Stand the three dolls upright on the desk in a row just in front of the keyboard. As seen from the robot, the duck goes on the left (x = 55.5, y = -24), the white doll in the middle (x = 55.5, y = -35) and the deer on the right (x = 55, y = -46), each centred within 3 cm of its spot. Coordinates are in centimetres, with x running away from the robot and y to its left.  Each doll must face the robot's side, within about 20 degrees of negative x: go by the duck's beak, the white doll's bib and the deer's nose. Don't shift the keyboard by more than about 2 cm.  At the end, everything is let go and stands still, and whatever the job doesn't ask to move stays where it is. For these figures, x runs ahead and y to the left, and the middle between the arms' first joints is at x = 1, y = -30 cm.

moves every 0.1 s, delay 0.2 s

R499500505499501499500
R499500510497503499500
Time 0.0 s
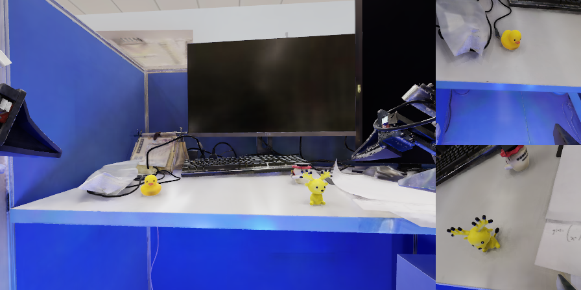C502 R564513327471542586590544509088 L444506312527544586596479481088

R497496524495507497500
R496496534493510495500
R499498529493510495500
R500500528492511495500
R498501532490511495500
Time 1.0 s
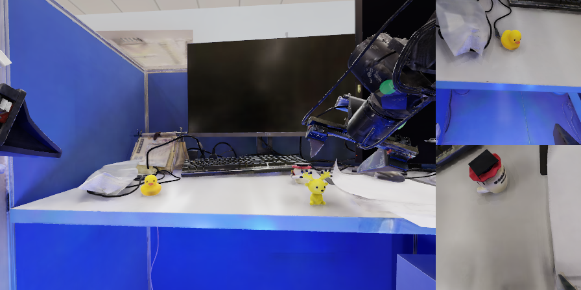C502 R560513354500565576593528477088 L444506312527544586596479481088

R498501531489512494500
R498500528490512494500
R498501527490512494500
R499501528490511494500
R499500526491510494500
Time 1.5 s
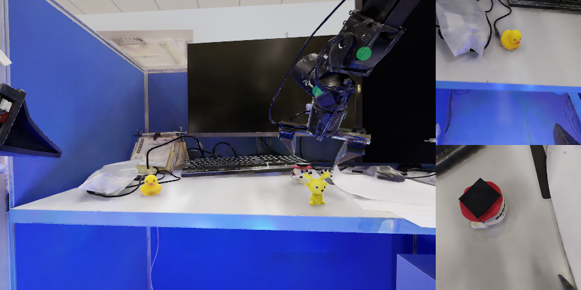C502 R558513371518575564589515458088 L444506312527544586596479481088

R501500513493507495500
R501500509494506496500
R501499511495506496500
R501499512496506496500
R501499509496505496500
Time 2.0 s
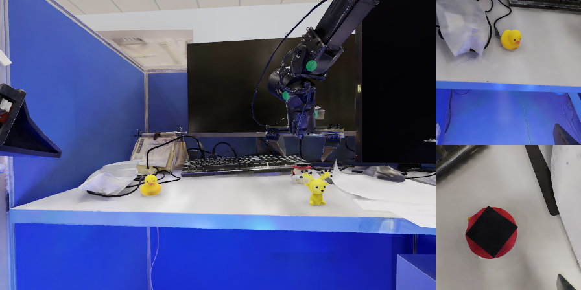C502 R556513381528580553585505447088 L444506312527544586596479481088

R501498507496504497500
R501497505497504497500
R501498504497504497500
R501498505498503497500
R501498505498503497500
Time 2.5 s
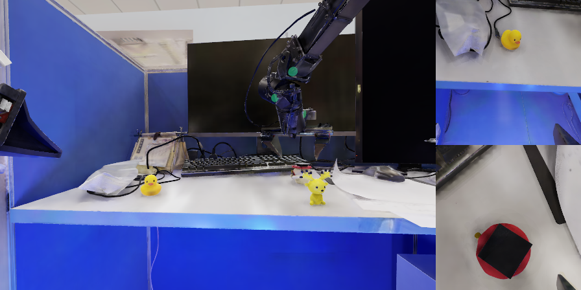C502 R556513386534582547582500442088 L444506312527544586596479481088

R502497504498503497500
R502497500499502498500
R502498498
R502497499
R502497499
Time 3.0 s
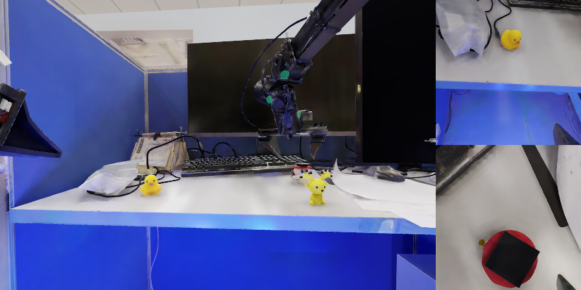C502 R555513388536582544580497440088 L444506312527544586596479481088

R502497499
R502497499
R501498499
hold
hold
R500501497500504500487
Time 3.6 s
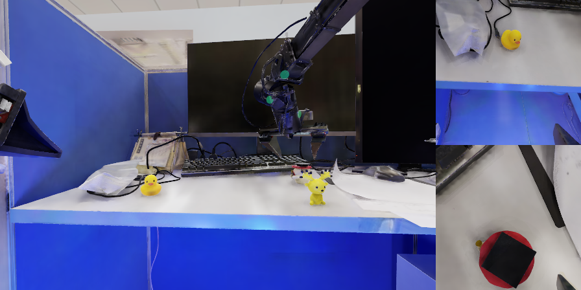C502 R556513387537582544580496440088 L444506312527544586596479481088

R500503495500509500487
R503510499500509500493
R507520503499508500500
R510524507499505500500
R512522510
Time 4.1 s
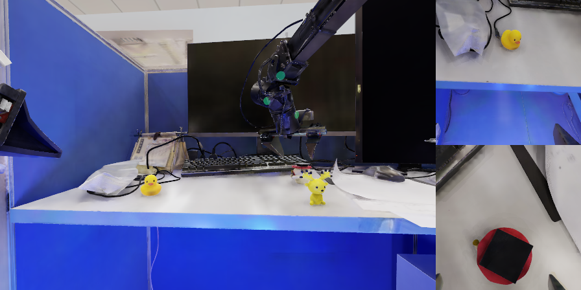C502 R556516387541582541574496433075 L444506312527544586596479481088

R508514509
R505509505
R504508502
R503508501500499500460
R502505501500499500460
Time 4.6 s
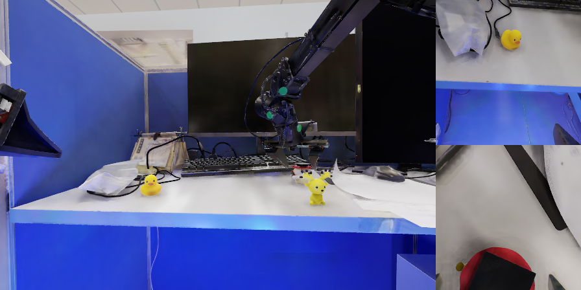C502 R559522389542582539572497431075 L444506312527544586596479481088

R501502501500500500460
R501502501499500500460
R501502501499500500460
R501502501500500500460
R500494501
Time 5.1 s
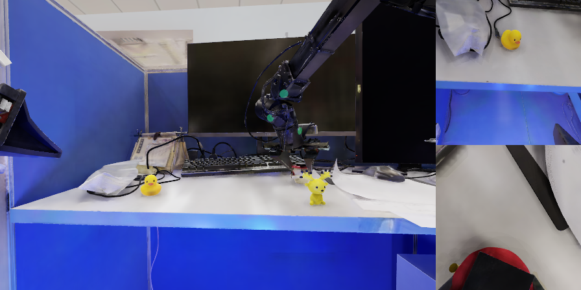C502 R560523389542582539572496431050 L444506312527544586596479481088

R500486501
R500481500
R500478500
R500483500
R500489500
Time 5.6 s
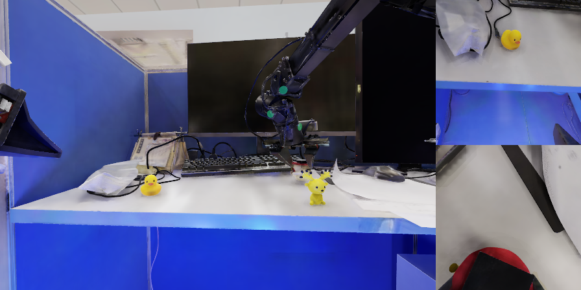C502 R560519389543582538572495431050 L444506312527544586596479481088

R500495500
R500495500
R500495500
R500496501
R500497501
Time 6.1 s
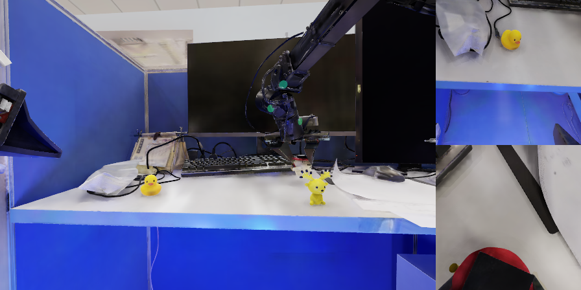C502 R560517389543582539572495431050 L444506312527544586596479481088

hold
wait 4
R495499500500494500490
R491499501500489500490
R485499503500483500490
R481499504500479500490
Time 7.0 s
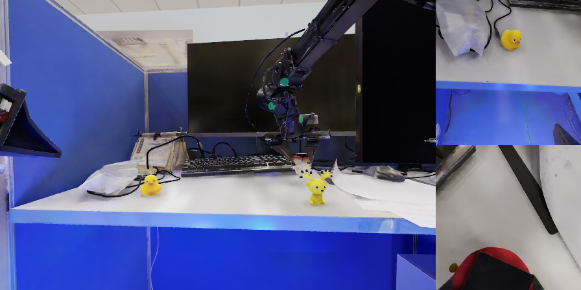C502 R560516389540582541576496435050 L444506312527544586596479481088

R480499503500477500490
R480498504501477500490
R480499504501477500490
R479499504501477501490
R479499504501477501490
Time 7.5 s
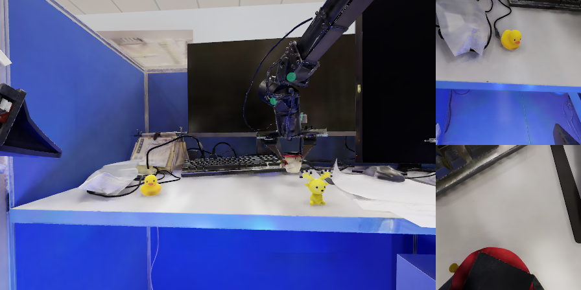C502 R552515390524583551593496464050 L444506312527544586596479481088

R479498504501477500490
R480498504501477500490
R480499503501477501490
R480499503501477501490
R480498503501477501490
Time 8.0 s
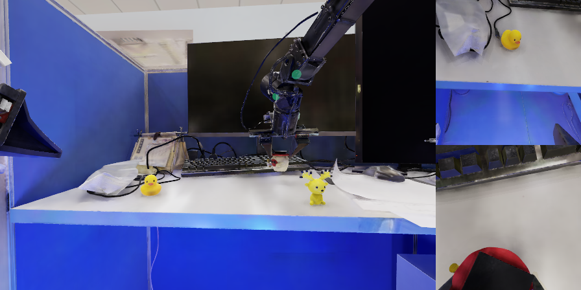C502 R544514391503583556600497499050 L444506312527544586596479481088

R480499503501477501490
R479500503501477501490
R478501503501477501490
R478505503501477501490
R478508501500477501490
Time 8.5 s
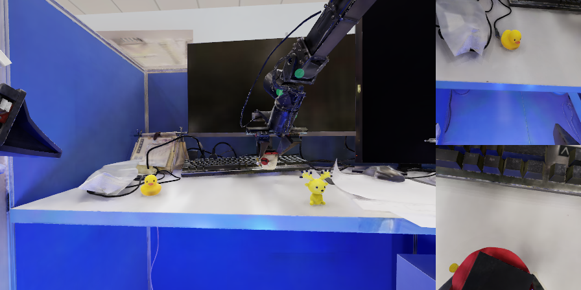C502 R537513392483583554594498533050 L444506312527544586596479481088

R478508500499477501490
R478507500499476501490
R478508500499476501490
R478508498499476501490
R478508497499476501490
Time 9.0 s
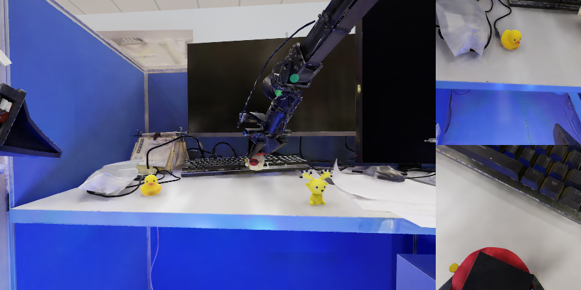C502 R528514394465582545577498563050 L444506312527544586596479481088

R478508497499476501490
R478508497499476501490
R480511496498477502490
R482514495498478502490
R488512494497485502490
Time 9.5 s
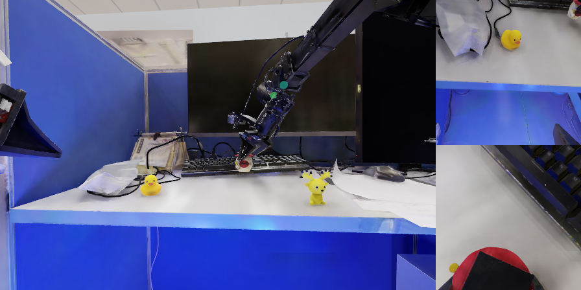C502 R520516395452582530551498586050 L444506312527544586596479481088

R493513494497491502490
R494512496498494502490
R494512497499494503490
R495512497498494503490
R494510497498495503490
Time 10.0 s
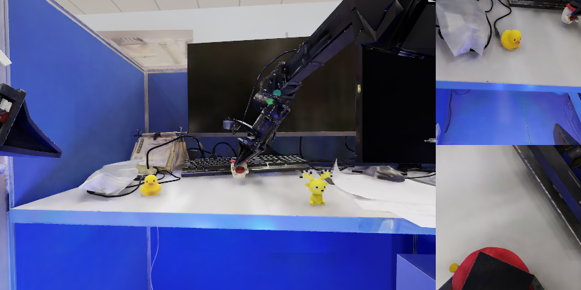C502 R518520394449583522537499593050 L444506312527544586596479481088

R495510496498496503490
R495510496498497503490
R495509497499498503526
R495509497498499503526
R495506497498499503520
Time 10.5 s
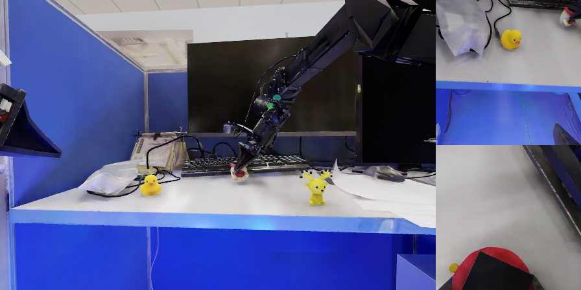C502 R518523394448583520535499594054 L444506312527544586596479481088

R495504497499499503500
R495504497499498502500
R496502497498498502500
R496501498498499502500
R497505497
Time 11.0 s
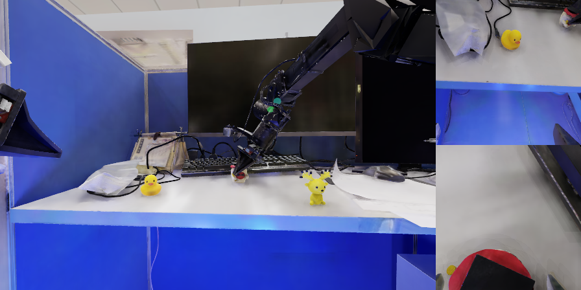C502 R517523394447582520534499594074 L444506312527544586596479481088

R498507497
R498503498
R499502498
hold
hold
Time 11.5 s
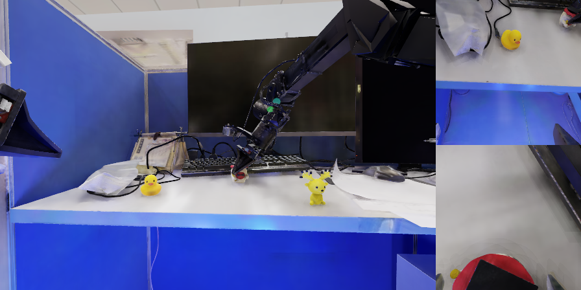C502 R516524394446582519534501594074 L444506312527544586596479481088

hold
hold
R509485496
R518471492
R524468484502496499500
R527472479504494497500
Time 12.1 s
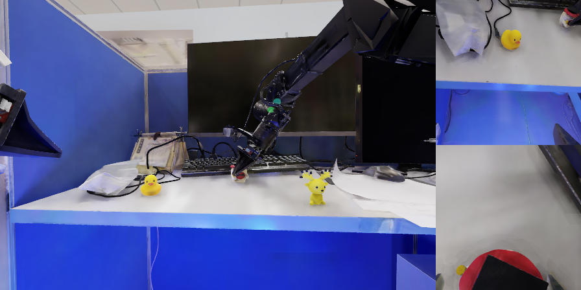C502 R518522391446583516533503594074 L444506312527544586596479481088

R523483477503493495500
R521489474503492494500
R523492471504491493500
R525492471505491493500
R520493481505494495500
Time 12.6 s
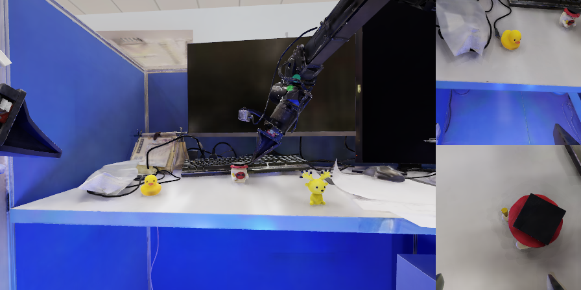C502 R528513379449585513522498598074 L444506312527544586596479481088

R519495481504493494484
R522497476504492493484
R525497470504491492491
R519497479504493494500
R520499480504493494500
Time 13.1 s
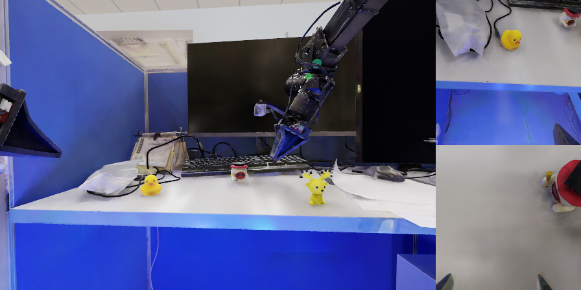C502 R537511366454588511509492599059 L444506312527544586596479481088

R523502474503492493500
R524501471504492493500
R519500479503494494500
R517501483503494495500
R516502483502494495500
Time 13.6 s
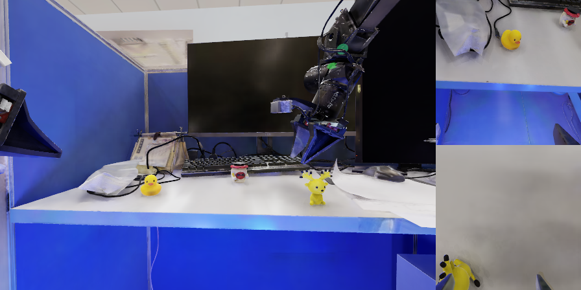C502 R546510354459591510497488599058 L444506312527544586596479481088

R514501484502495495500
R513501487502496495500
R511501489501497496500
R510501492501498497500
R509501493501498497500
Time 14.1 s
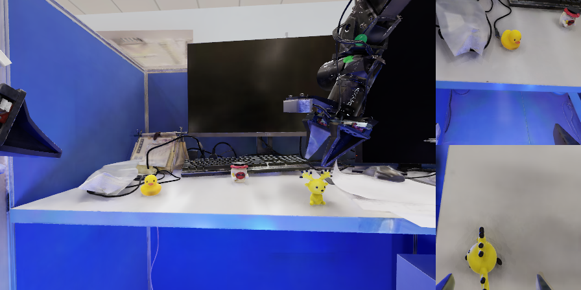C502 R550511348463592510489485598058 L444506312527544586596479481088

R509501493501498497500
R508501493501498497500
R508501493501498497500
R507501495501499497500
R506500498
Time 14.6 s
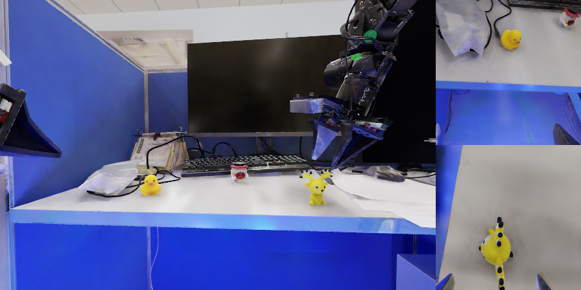C502 R552511344464593509485485598058 L444506312527544586596479481088

R504500499
R504500499
R504500500
R504501500
R503501499
hold
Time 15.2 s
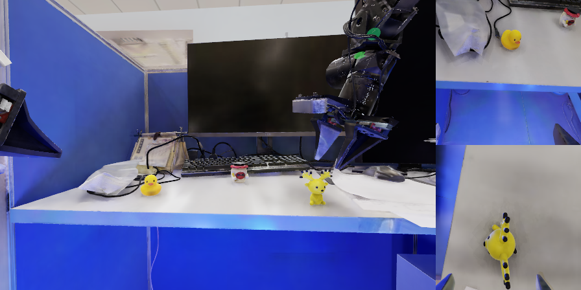C502 R553511344466593510485484598058 L444506312527544586596479481088

hold
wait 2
R499505502
R499510504500499500500
R494520506
R489528505
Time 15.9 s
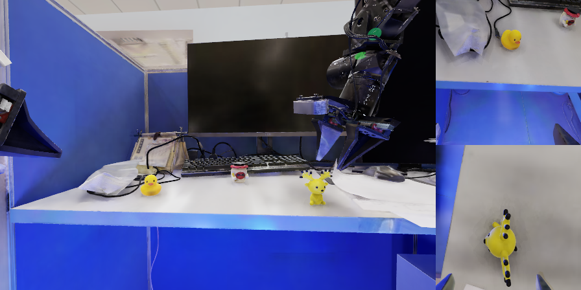C502 R554512344466593510484484597058 L444506312527544586596479481088

R487528505
R488525505
R493515505
R497510503
R499509501
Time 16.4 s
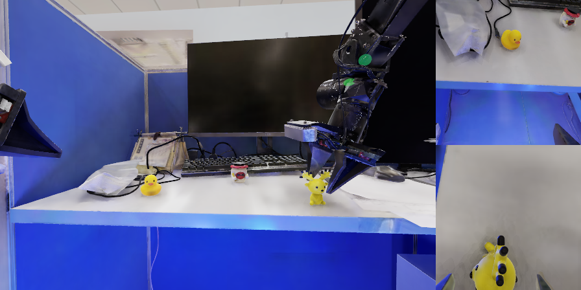C502 R549523346466594510483484597058 L444506312527544586596479481088

R499508499499500500460
R499504500499500500460
R499502500499500500460
R499502500499500500473
R499502500499500500473
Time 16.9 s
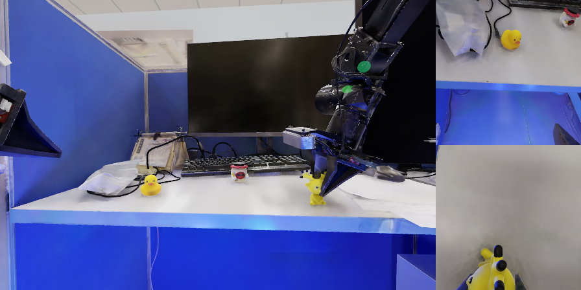C502 R549525346466594510483484597028 L444506312527544586596479481088

R499502500500500500473
R499494500
R499487500
R499481500
R500477501
R500485500
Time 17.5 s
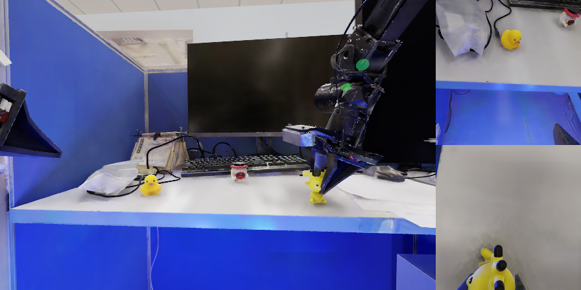C502 R549522346466594509483484597028 L444506312527544586596479481088

R500493499
R500497499
R500497500
R500497500
R500497500
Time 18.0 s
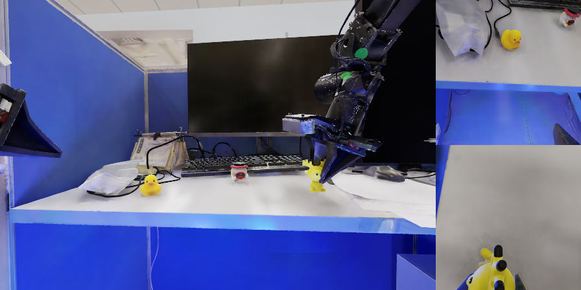C502 R549519346466594509483485597028 L444506312527544586596479481088

R500497500
hold
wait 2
R498498514500502500490
R496496528500503500490
R495497535499503500490
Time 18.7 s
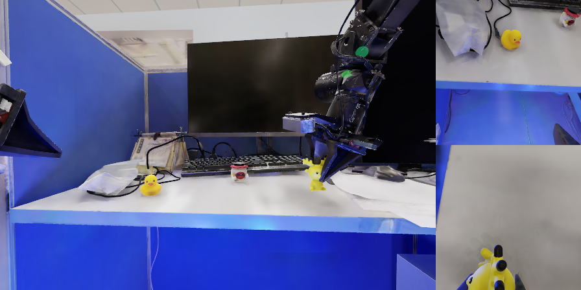C502 R549517348466594510484484597028 L444506312527544586596479481088

R496499534498504500490
R496500531498504500490
R496501532498504500490
R497503533498503499490
R497504532499503499490
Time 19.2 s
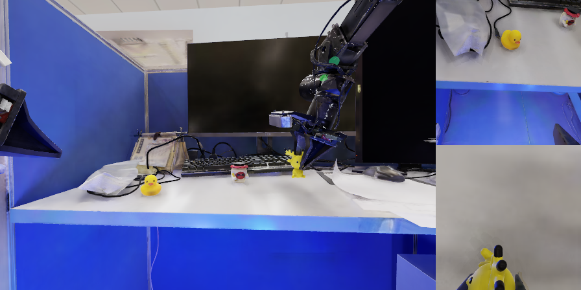C502 R547515366466593512490483598028 L444506312527544586596479481088

R497506532499503499490
R497508533498504500490
R497509532498503499490
R499507516
R500509512498502499490
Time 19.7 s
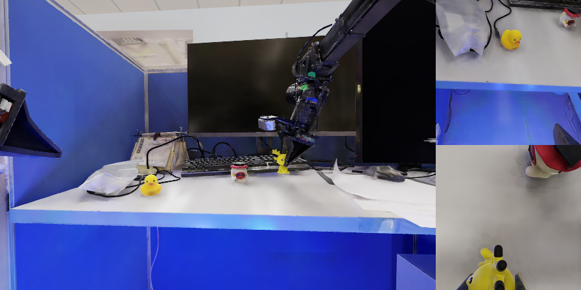C502 R544517384467593514494483598028 L444506312527544586596479481088

R499510515
R499512516499502500490
R500511512
R501510507499502500490
R501512502
